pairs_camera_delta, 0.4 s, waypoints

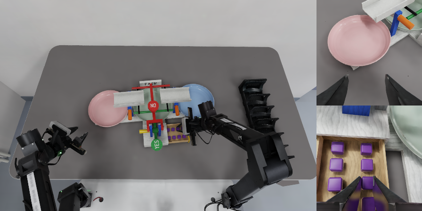R 100 110 909, -66 24 71, -5 -96 28, 15. L -304 103 748, 36 -33 87, 87 45 -19, 44. Camera 896, 1 -43 -90

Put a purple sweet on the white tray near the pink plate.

R: position x=+28 y=-8 z=-27 rotation rx=+0.0 ry=+0.1 rz=+0.0 grip=-15 | L: position x=+0 y=+0 z=+0 grip=+1
